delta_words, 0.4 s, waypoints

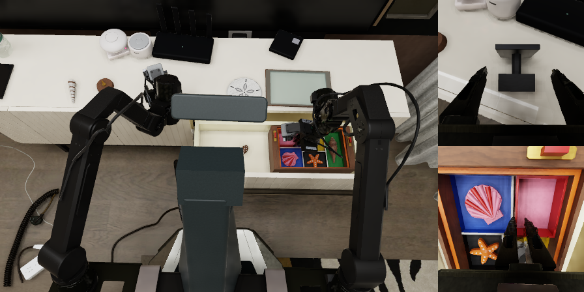R 265 970 379, -32 95 0, 0 0 100, 13. L -180 852 533, -27 51 82, 95 -1 31, 84. Camera 1069, 1 93 36, 100 -1 0

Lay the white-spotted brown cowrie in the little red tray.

R left 7 up 45 near 2 cw 5 open 27 L right 0 open 1
